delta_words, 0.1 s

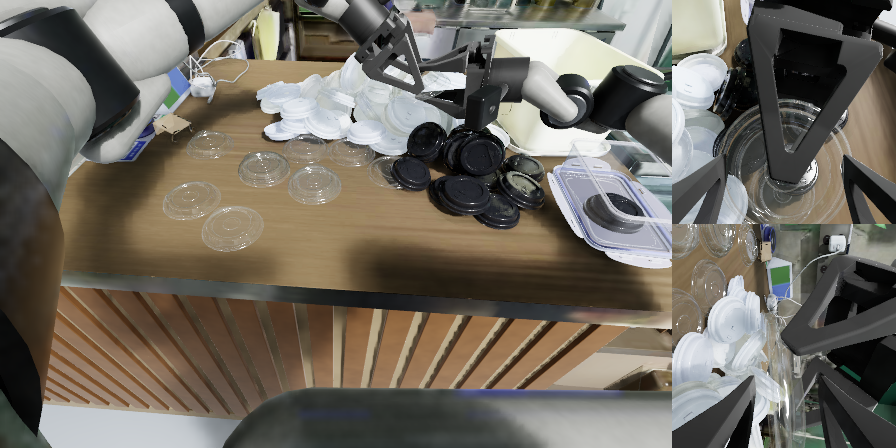R 132 206 499, -91 18 38, -16 -98 7, 40. L 121 201 503, 74 65 -20, -20 -7 -98, 72. Base. Camera 373, 0 72 70, 100 -1 0

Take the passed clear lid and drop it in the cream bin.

R left 1 down 2 tipaway 0 close 24 L right 1 up 2 near 1 tipaway 0 close 2 B500500500
